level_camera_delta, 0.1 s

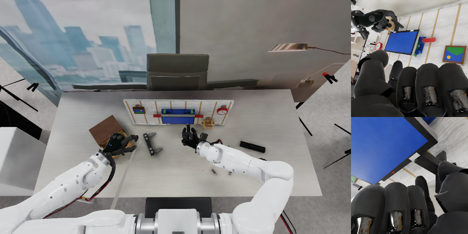R 57 1129 492, 8 27 96, 99 -12 -5, 26, tips -19 -130 192, -9 -162 192, -19 -118 105, -9 -115 98, 5 -116 88. L -204 953 343, 85 52 6, 3 -15 99, 15, tips -13 144 196, -9 161 189, -13 122 113, 1 121 103, 13 122 91. Camera 1233, -1 89 45, 100 2 0

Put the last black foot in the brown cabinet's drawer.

R498505499501499499502t500500500i500500500 L500500500500500500502t500500500i500499499r500500500l500500500
